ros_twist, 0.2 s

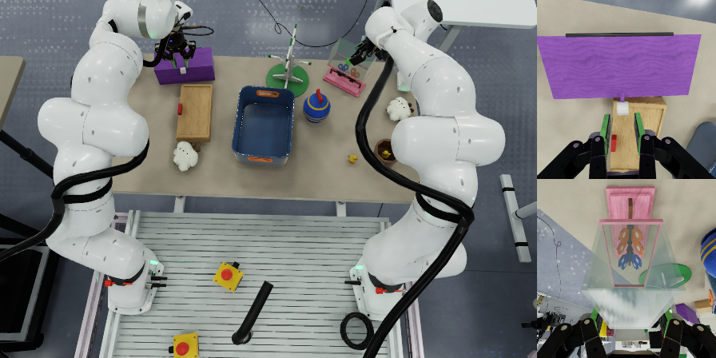R 725 -316 151, 26 43 -87, -85 53 0, 69. L 679 298 132, 0 0 -100, 13 -99 0, 36. Camera -184 -23 1149, 39 0 -92, 3 -100 2

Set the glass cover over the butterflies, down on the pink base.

right_twist: {linear: {x: 0.001, y: 0.000, z: -0.007}, angular: {x: 0.00, y: 0.00, z: 0.00}}
right_gripper: {position: 0.029}
left_twist: {linear: {x: 0.000, y: 0.000, z: 0.000}, angular: {x: 0.00, y: 0.00, z: 0.00}}
left_gripper: {position: 0.035}
